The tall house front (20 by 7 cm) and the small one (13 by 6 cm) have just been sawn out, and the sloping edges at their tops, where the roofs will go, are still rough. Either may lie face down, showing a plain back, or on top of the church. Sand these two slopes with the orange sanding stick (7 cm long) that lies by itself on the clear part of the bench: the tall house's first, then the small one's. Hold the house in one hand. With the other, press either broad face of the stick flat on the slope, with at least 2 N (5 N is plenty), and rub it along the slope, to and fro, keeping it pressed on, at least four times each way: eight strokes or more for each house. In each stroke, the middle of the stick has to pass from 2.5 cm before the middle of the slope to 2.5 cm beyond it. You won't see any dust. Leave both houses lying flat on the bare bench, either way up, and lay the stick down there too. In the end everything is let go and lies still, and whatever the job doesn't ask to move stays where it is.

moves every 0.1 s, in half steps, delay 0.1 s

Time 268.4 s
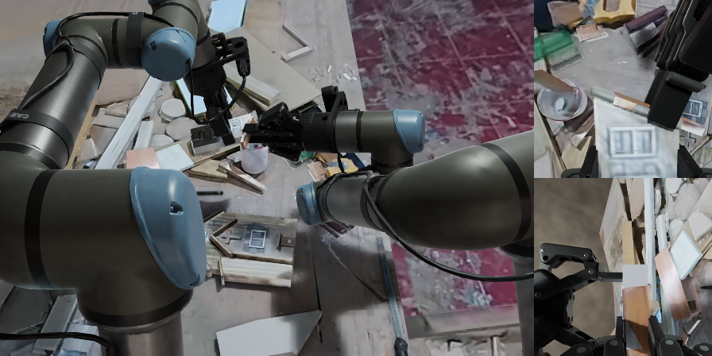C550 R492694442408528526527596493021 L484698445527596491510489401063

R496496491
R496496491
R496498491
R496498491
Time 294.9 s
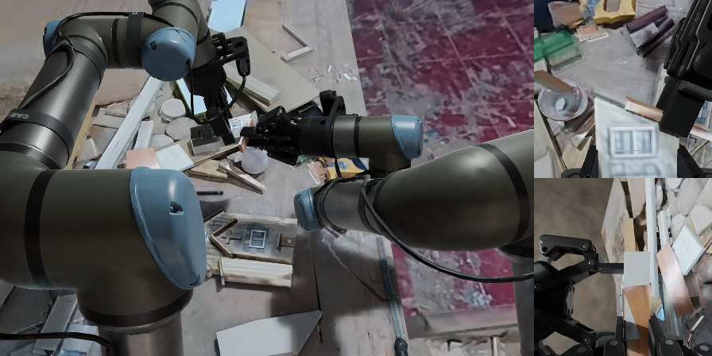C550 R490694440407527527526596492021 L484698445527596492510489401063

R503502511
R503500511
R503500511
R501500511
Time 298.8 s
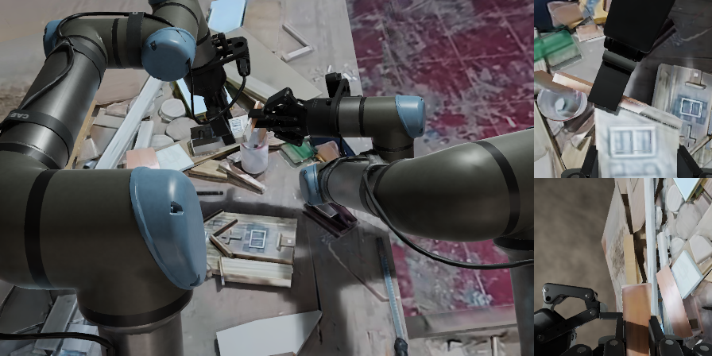C550 R494694453407527527526596492021 L484698445527596491510488401063

R584462479498494493490
R579460476500496494490
R543476485
R512492493
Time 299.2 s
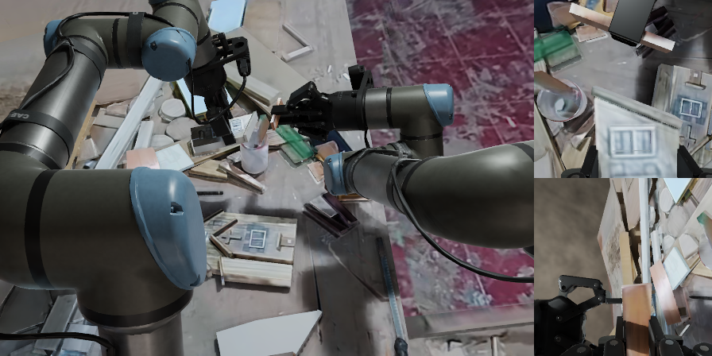C550 R507689450408531524530595491021 L484698445527596491509488401063

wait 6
L497502495
L490508485502500501490
L480516466503498503490
L469524446502498507490
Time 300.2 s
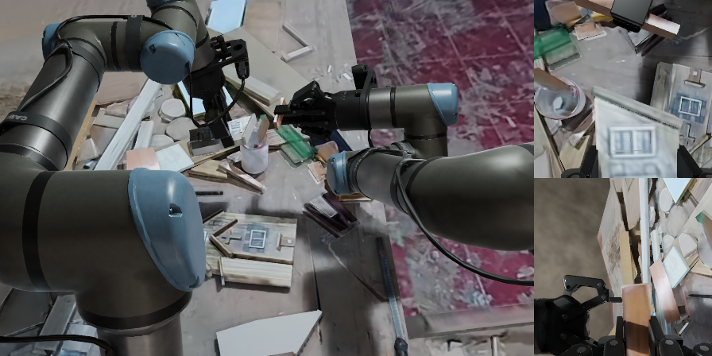C550 R507688450408531524529595492021 L483699443527596492510489401063

L462532426502498509490
L454542409504498509490
L451550391504498509490
L450558377505498512490
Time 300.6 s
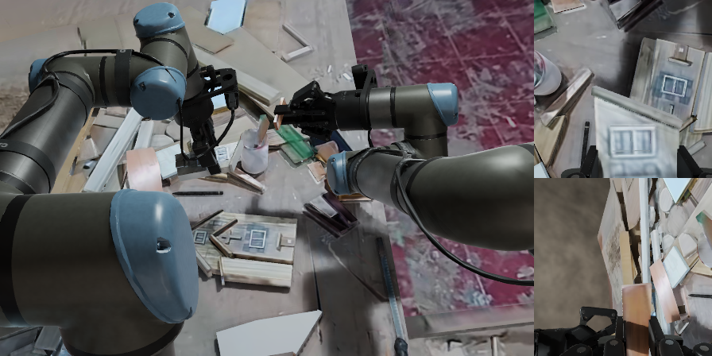C550 R507688450408531524529595492021 L475707427521598494512492401063

L451564367503496513490
L452570356505496514490
L455572353503496511490
L460572348503498511490
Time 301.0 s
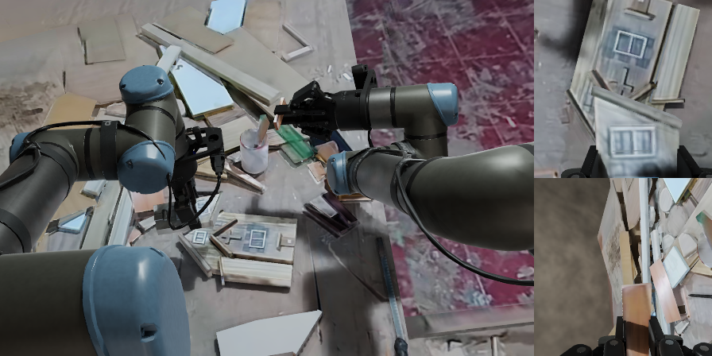C550 R507688450408531524529595492021 L466719402513599497514495401063

L465570354503498511490
L471566364503498511490
L475560379502498509490
L482552398502498509490
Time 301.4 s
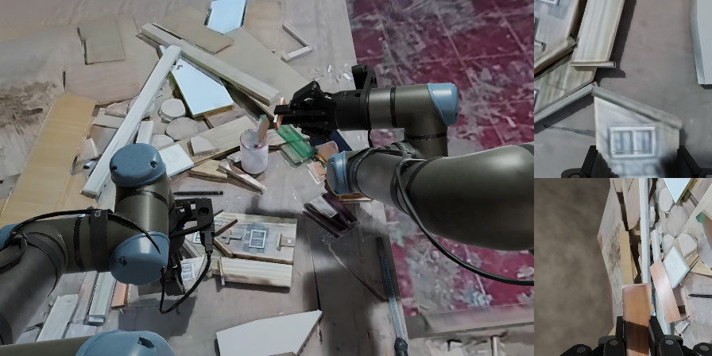C550 R507688450408531524529595492021 L460731376507600499516498401063

L486540422500498506490
L495524451
L498510479
L499502496
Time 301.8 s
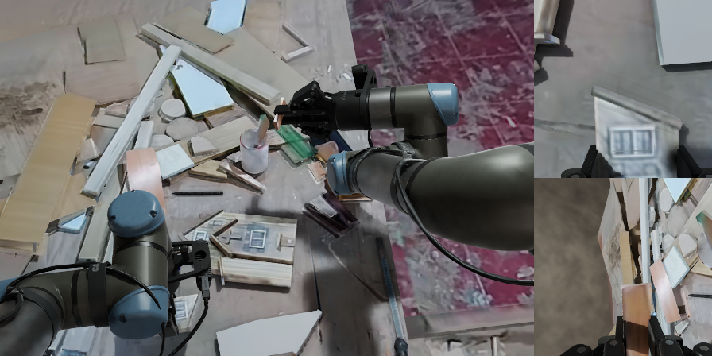C550 R507688450408531524529595492021 L459736366504600499517498401063

hold
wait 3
R498504499499500498490
R493514496494504490490
R487534488489508480490
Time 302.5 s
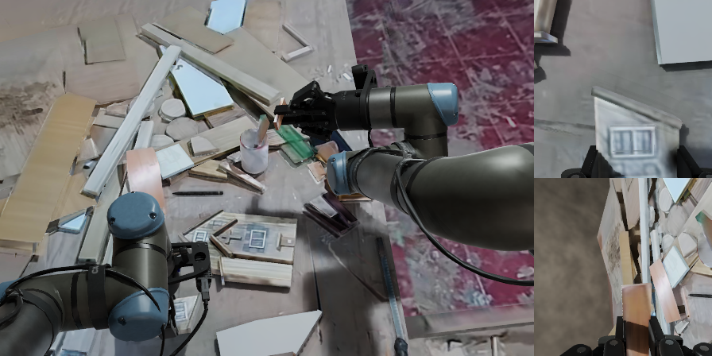C550 R507689450409533524531595490021 L459736366504600499517498401063

R481554472483510471490
R485574455479512461490
R495590432476510450490
R512604408474508441490
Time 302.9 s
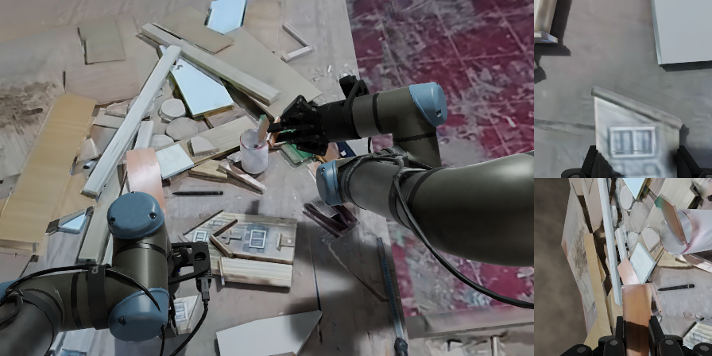C550 R504701442420555525550583476021 L459736366504600499517498401063

R536614383474502435490
R560614363478498430490
R584608351481492426490
R601594347483488427490
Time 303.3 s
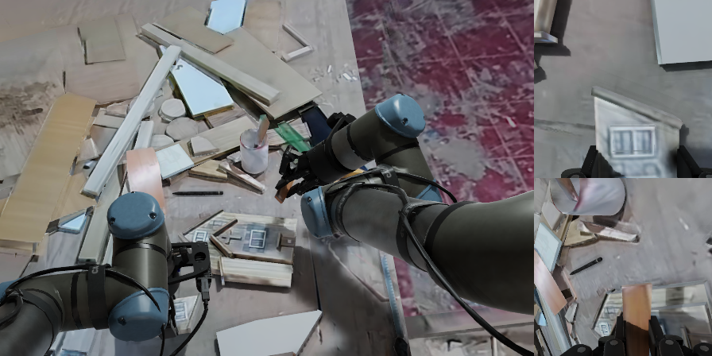C550 R513722419452587514580550466021 L459736366504600499517498401063

R613578352483484431490
R613558367486482438490
R605542389489482447490
R585526417492486461490
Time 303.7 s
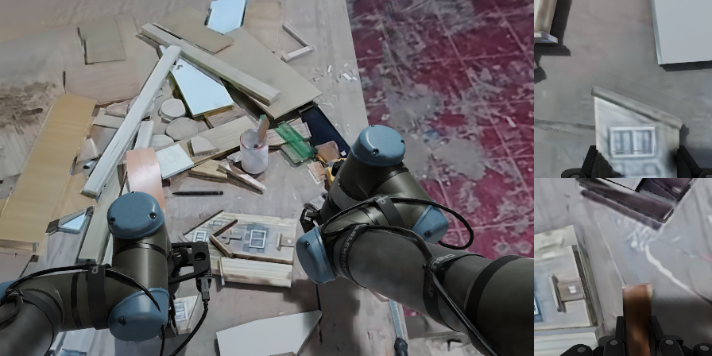C550 R534734394489599502596511472021 L459736366504600499517498401063

R553516448496490476490
R523506477499494489490
R505502495
hold
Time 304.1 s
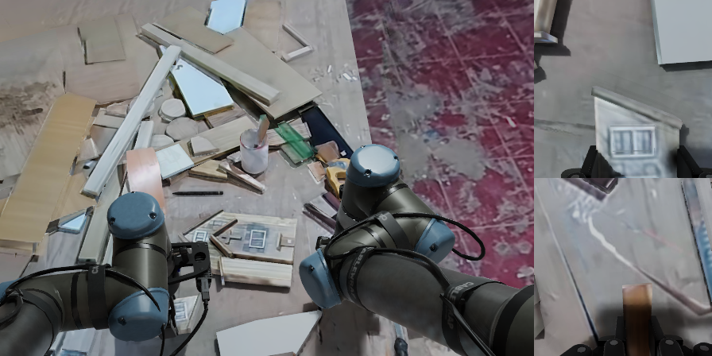C550 R540736388500600500597500477021 L459736366504600499517498401063

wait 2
R499512502 L500512500
R500524500 L500524500
R500528500 L501528498
R501530498 L501528498
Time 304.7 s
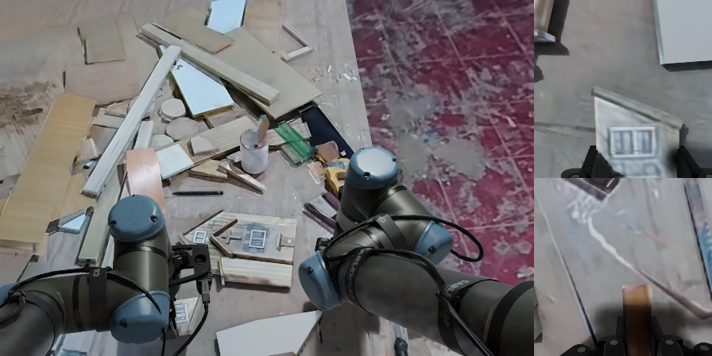C550 R540738388500600501597500477021 L459740366504600499517498401063

R500530500 L500528500
R501534498 L500532500
R501532498 L500528500
R501524498 L501520498
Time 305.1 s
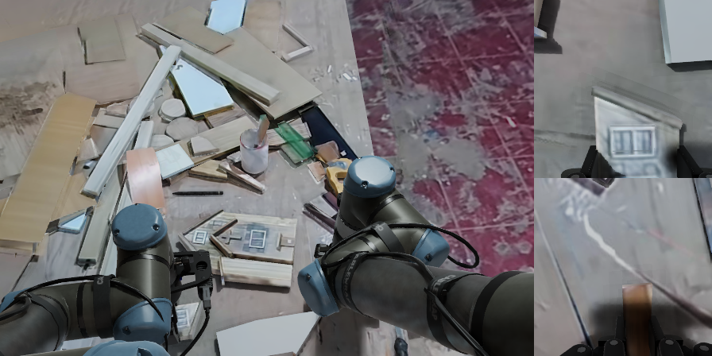C550 R540743388500600501597500477021 L459745366504600499517498401063

R501516498 L501514498
R501512498 L501510498
R502512499 L500510500
R502512499 L500508500
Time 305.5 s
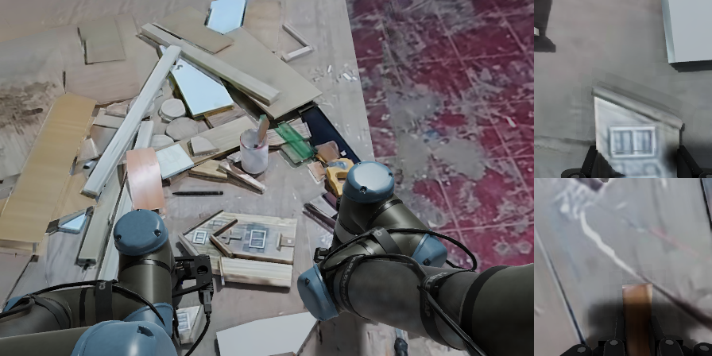C550 R540746388500600501597500477021 L459747366504600499517498401063

R502508499 L500506500
R501506498 L501504498
R501504498498500499515 L501502498500500500524
R501504498498500499515 L501502498500500500524
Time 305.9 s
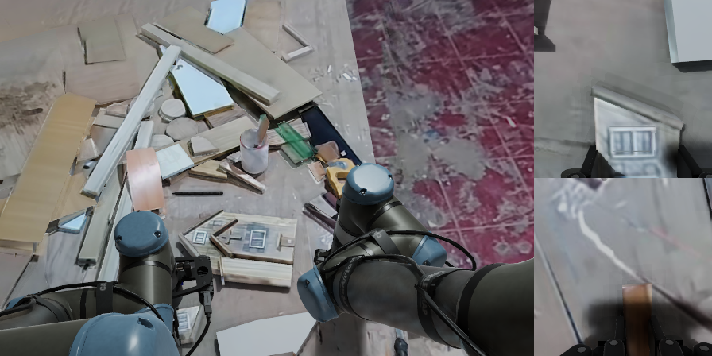C550 R540746388500600500597500477021 L459748366504600499517499401064

R501502498498500499515 L501502498500500500524
R500502500500500500510 L501500498500500500520
L501500498500500500507
hold
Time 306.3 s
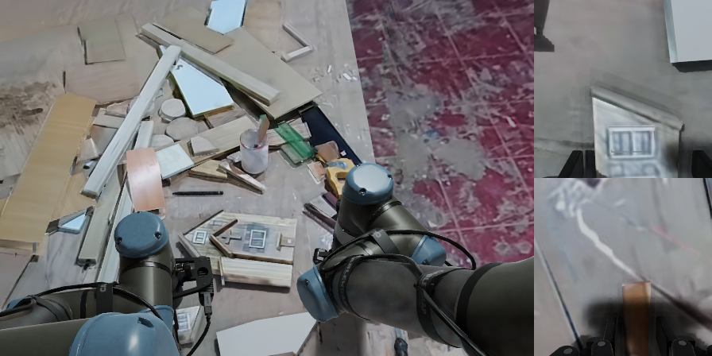C550 R540747388500600500597500477036 L459748366504600499517499401087

hold
hold
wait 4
R500488500500500500529 L500488500
R500476500500500500529 L500476500
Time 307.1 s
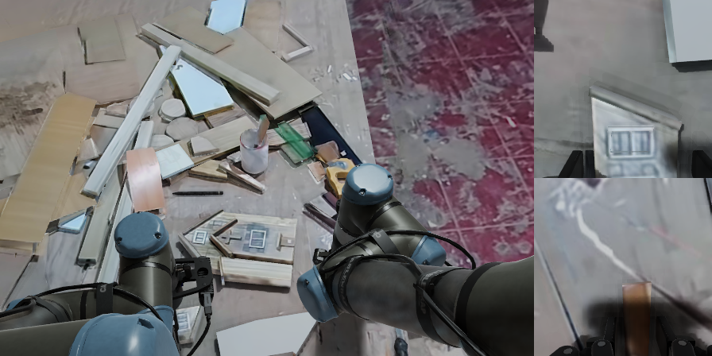C550 R540747388500600500597500477036 L459748365504600499517498401087

R499476502500500500529 L499478502
R497474503502500501539 L501478504
R497472503502500501528 L501474504
R497474503502500501522 L499476504
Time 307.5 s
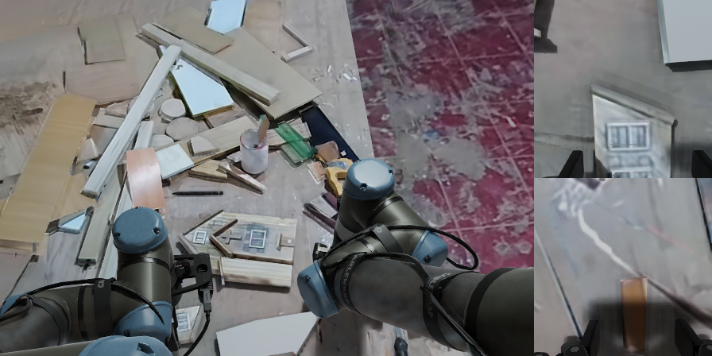C550 R541742387500600500597500477074 L459743365504600499517498401087

R499474504500502500512 L499476502
R499472504 L499476502
R499476504 L499478502
R497488503 L499490502
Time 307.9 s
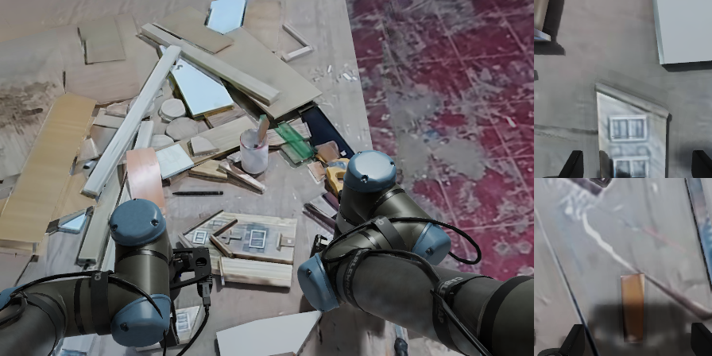C550 R541738387500600499597499476087 L459739365504600499517498401087

R498496501
R498496501
R499496502
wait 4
R500510506502500501460
R500522508500500500460
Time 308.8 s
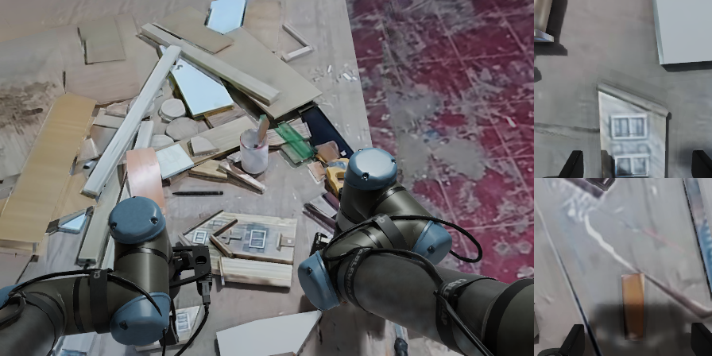C550 R540738388500600500597500476087 L459739366504600499517499401087

R502524509500500500460
R503524503498500499463
R499522502500500500478
R501530498500500500489
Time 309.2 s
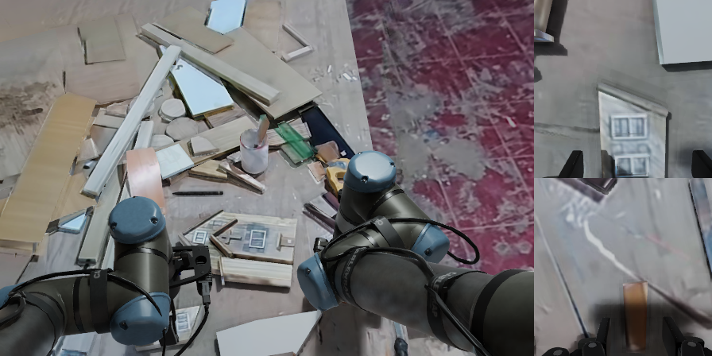C550 R540742389500600500597500476036 L459739366504600499517499401087

R501530496
R503520497
R502514499
R502510499
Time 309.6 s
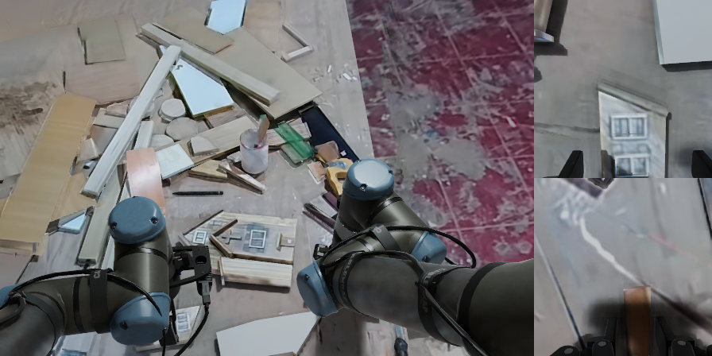C550 R540745389500600500597500476035 L459739366504600499517499401087

R502510499
R501506496
R501504496
R501502498
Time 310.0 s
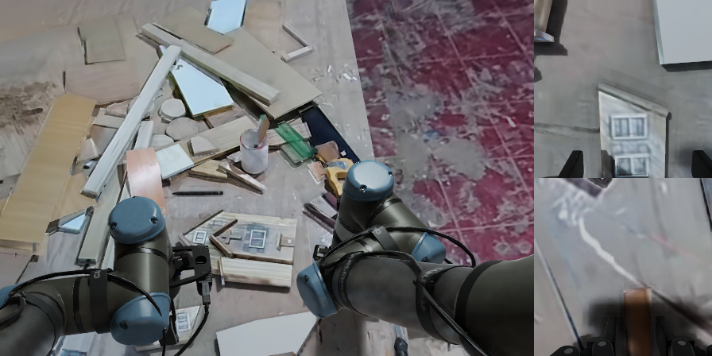C550 R540746389500600500597500476035 L459739366504600499517499401087

R502502499
hold
R502502499500500500464
R500502500500500500464
R500502500500500500465
R500500500500500500479
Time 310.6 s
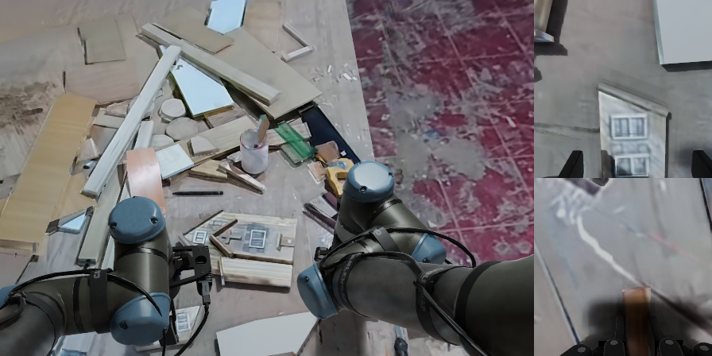C550 R541746389500600500597500476020 L459739366504600499517499401087

R500500500500500500479
R500500500500500500479
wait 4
R500488500
R500476500
R500466500
R499464502
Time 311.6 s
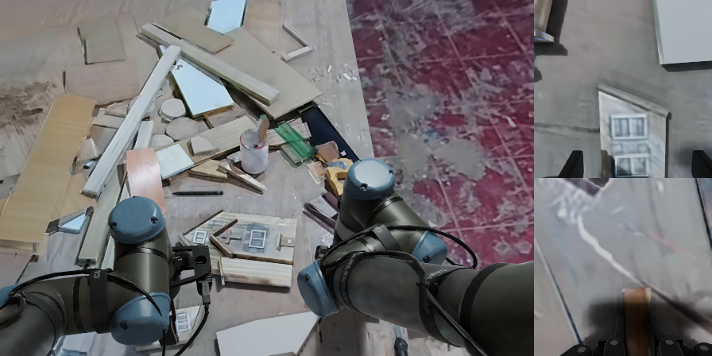C550 R541743389500600500597500476020 L459739366504600499517499401087

R499464502
R498464501
R499476502
R499488502
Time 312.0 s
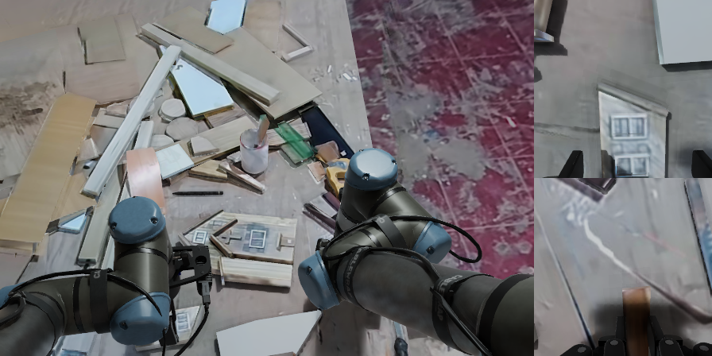C550 R541738389500600500597500476020 L459739366504600499517499401087

R499496502
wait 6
R495498505499500502490
R483494516499504510490
R464488532500508523490
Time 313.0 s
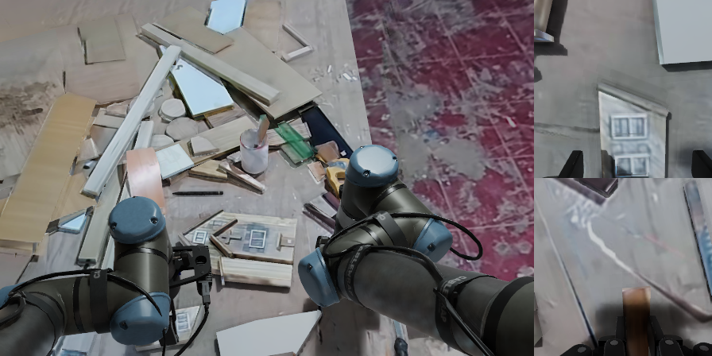C550 R540737390498600500597502476020 L459739366504600499517499401087

R449480550501512535490
R438466568504512545490
R433450586506514553490
R436434599509512558490
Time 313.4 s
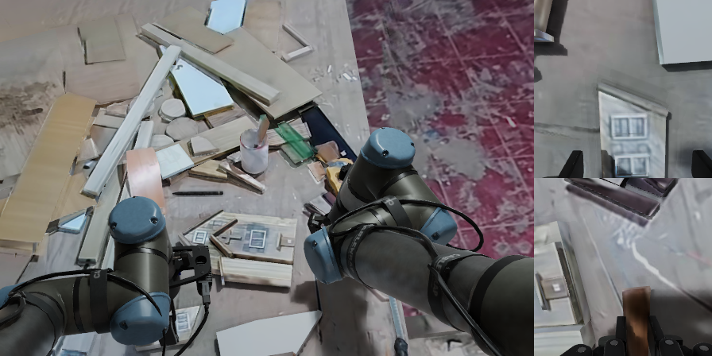C550 R529731401472596504591527469020 L459739366504600499517499401087

R443418611510512563490
R457402615514508564490
R474390611518506565490
R493382602523502562490
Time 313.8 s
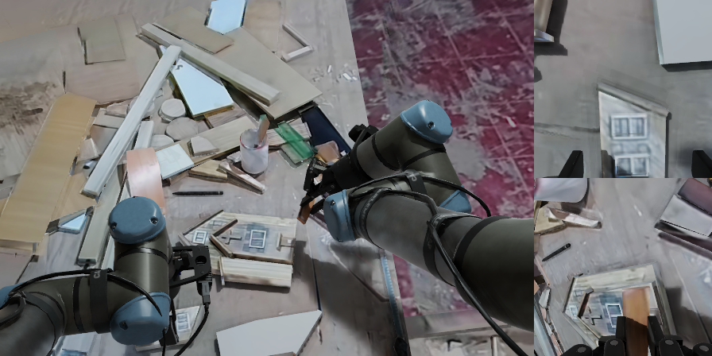C550 R521713422437577514570563468020 L459739366504600499517499401087

R513380590524500558490
R528384574525498552490
R538394558523496546490
R543408541523494539490
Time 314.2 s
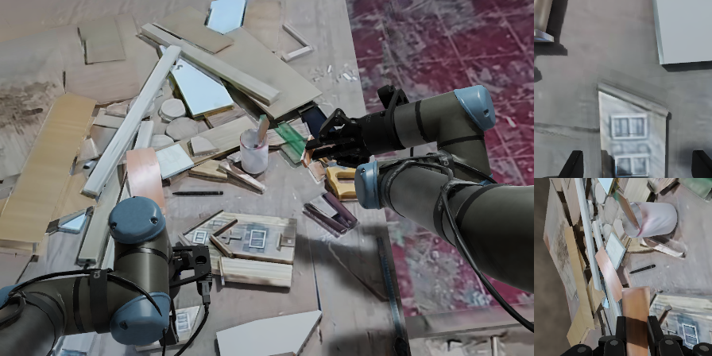C550 R524692436415548523544588481020 L459739366504600499517499401087

R542424528519494530490
R536446514517494523490
R523468506509496513490
R510490503505498505490
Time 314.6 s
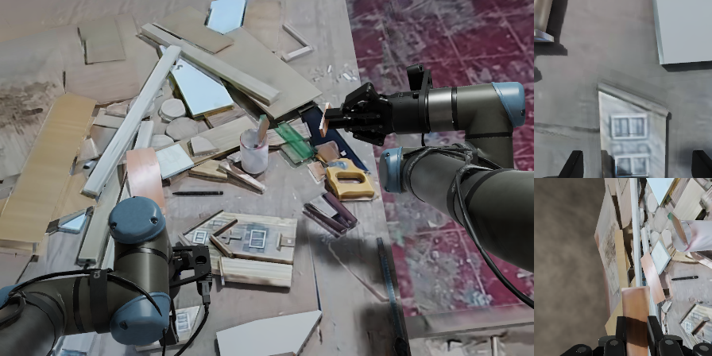C550 R531680440408531524530595492020 L459739366504600499517499401087

hold
hold
hold
hold
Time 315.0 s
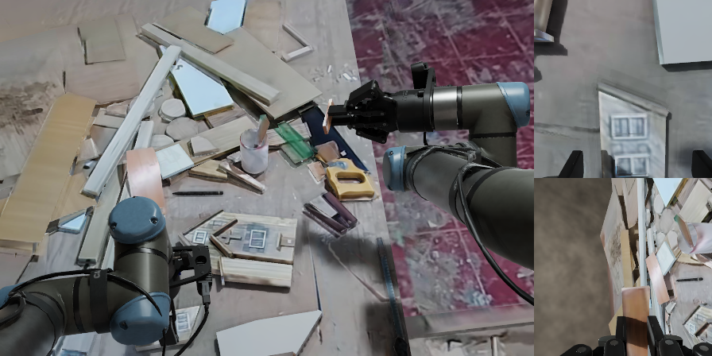C550 R531680440408531524530595492020 L459739366504600499517499401087

hold
L512500503
L542500505499502502500
L589500509499504504500
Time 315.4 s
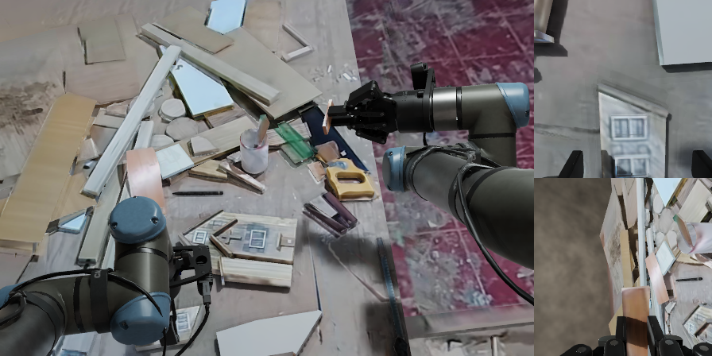C550 R531680440408531524530595492020 L461739366504600499517499401087

L629500506501506504500
L656502497501506504500
L667504481501506504500
L661506471501506504500
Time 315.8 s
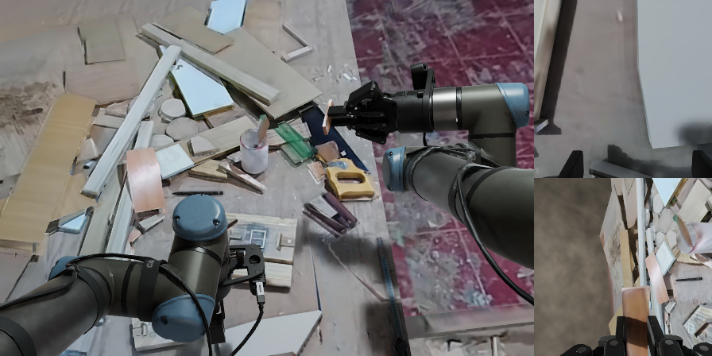C550 R531680440408531524530595492020 L487739366501600499513499401087

L634508466501506504500
L588506474
L541504486
L509500496
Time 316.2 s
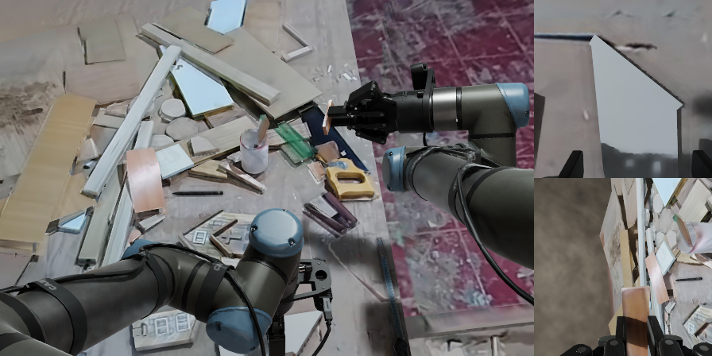C550 R531680440408531524530595492020 L505740361499600500511500401087

L501500498
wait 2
L500512500
L501524498
L501528498
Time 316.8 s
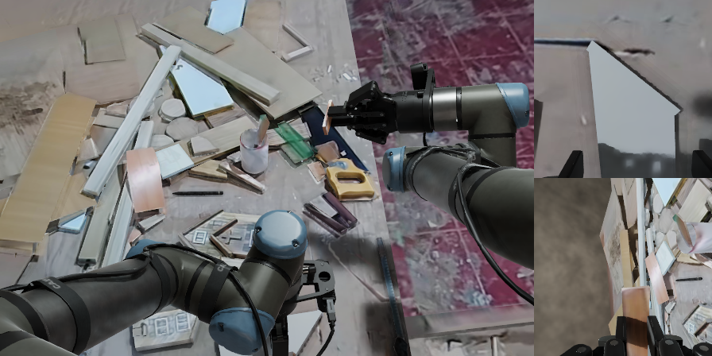C550 R531680440408531524530595492020 L506742361499600500511500401087

L501526498
L501524498
L501528498
L501528498
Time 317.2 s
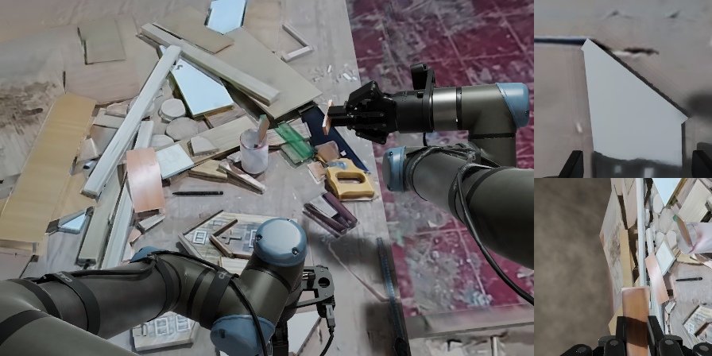C550 R531680440408531524530595492020 L506746361499600500511500401087

L499522498
L499514498
L499508498500502500460
L500504500500502500460
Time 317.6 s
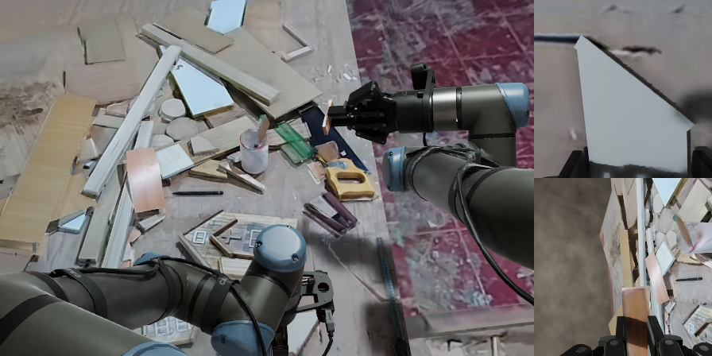C550 R531680440408531524530595492020 L506749361499600500510500401087

L501502498500502500460
L500502500500500500460
L500502500500500500460
L500502500500500500460
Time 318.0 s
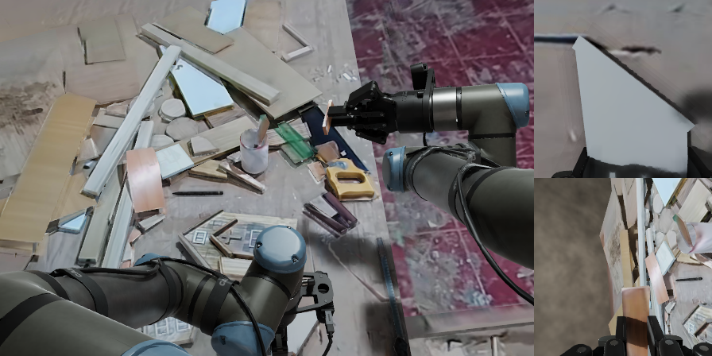C550 R531680440408531524530595492020 L506749361499600500510500400073

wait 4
L499490498
L499480498
L500468500
L501466502
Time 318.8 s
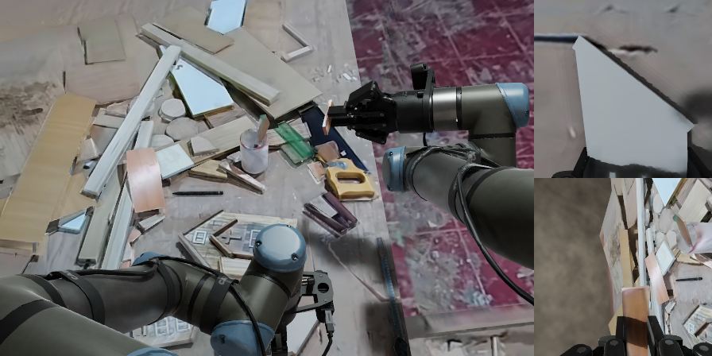C550 R531680440408531524530595492020 L505746360499600500510500400073

L501468502
L500468500
L501468502
L501468502
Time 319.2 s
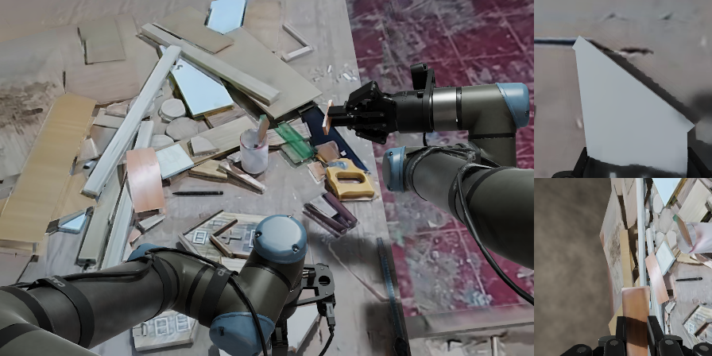C550 R531680440408531524530595492020 L505741360499600500510500400073

L501468502
L500466500
L500468500
L500480500
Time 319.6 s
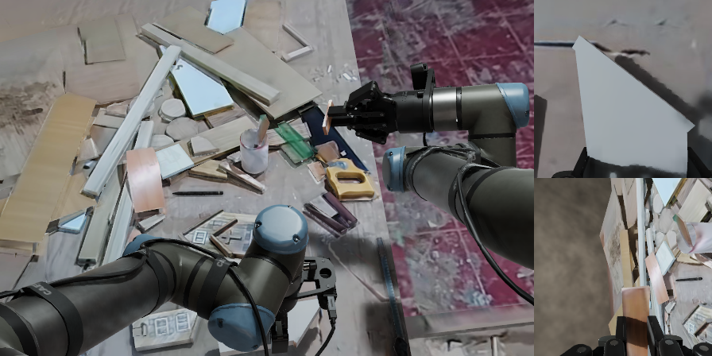C550 R531680440408531524530595492020 L506735360499600500510500400073

L501492502
hold
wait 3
L502496509
L503486534499496498490
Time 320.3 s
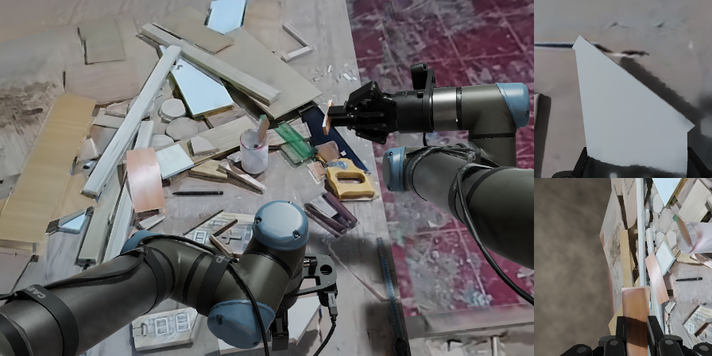C550 R531680440408531524530595492020 L506734361499600500510500400073

L504472569495494495490
L502458606492490490490
L497448634491488489490
L486438658491484487490
